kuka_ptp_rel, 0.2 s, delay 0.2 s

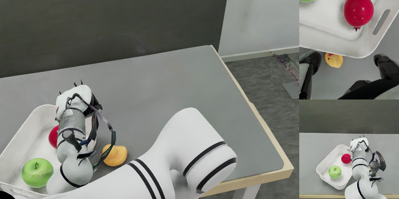R joints 10 -100 -136 115 -69 -82 26, 345 170 136, 25 -21 -94, 95 -13 28, 90, tips 28 10 155, 25 128 165, 3 66 88, -17 69 82, -36 70 77. Camera -274 154 849, 67 -18 -72, -26 -96 0

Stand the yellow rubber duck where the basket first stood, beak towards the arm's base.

PTP_REL {A1 -1.56, A2 -0.68, A3 -0.46, A4 -2.16, A5 -3.44, A6 -1.32, A7 2.75}
GRIP(94.9)
